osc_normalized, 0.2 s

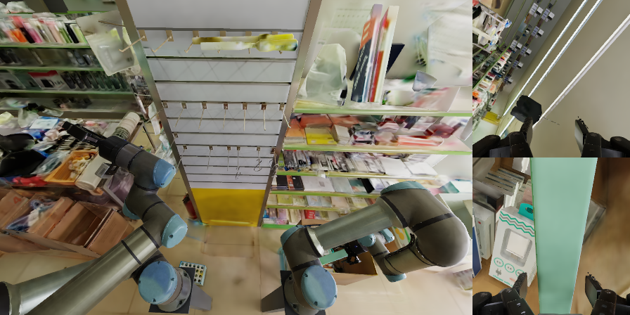R 216 -622 893, -13 45 -88, -95 -30 -1, 70. L 327 501 1765, 33 90 30, -56 -7 82, 53. Camera -85 6 2110, 67 1 -74, 3 -100 0

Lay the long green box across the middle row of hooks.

[0.001, -0.001, -0.046, 0.000, 0.000, 0.000, -0.60, 0.001, -0.002, 0.000, 0.000, 0.000, 0.000, -0.21]
